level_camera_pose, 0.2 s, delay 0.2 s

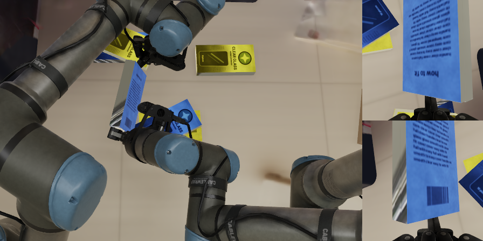R -86 1068 266, -41 85 34, 85 49 -18, 0. L -44 1066 467, -51 85 -15, -86 -49 17, 0. Camera 1236, 6 96 28, 100 -6 0
R479767316459585534585549482000 L489767367449585485414451517000

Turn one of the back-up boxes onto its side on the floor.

R474771315457581539581554476000 L487771363443581489419446523000
